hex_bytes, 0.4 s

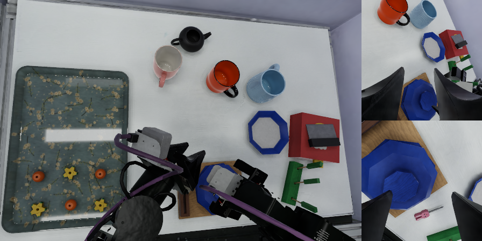R 266 587 -73, -24 90 37, 48 -23 85, 81. L 122 459 14, 61 22 76, 68 -64 -36, 40. Camera 708, 21 97 15, 98 -21 0

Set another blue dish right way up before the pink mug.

7C57A285E8D672E8920258097F67FF7FE8047F9824
